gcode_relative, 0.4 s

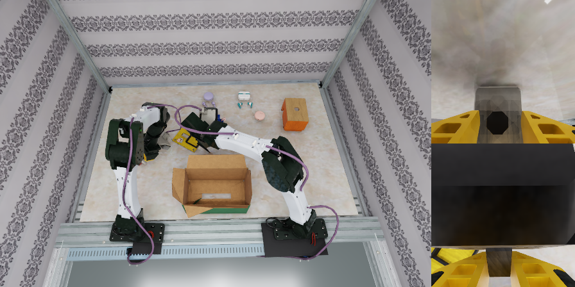R 385 32 127, 69 -3 -72, -4 -100 1, 15. L 314 316 38, -34 45 -83, -82 -58 2, 32. Camera -151 2 956, 49 0 -87, -2 -100 -1

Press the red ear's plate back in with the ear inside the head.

T1 G91 G1 X0.0 Y0.0 Z0.0 A0.0 B0.0 C0.0 S0.0
T2 G91 G1 X0.7 Y-0.1 Z0.6 A0.0 B0.0 C0.0 S31.9
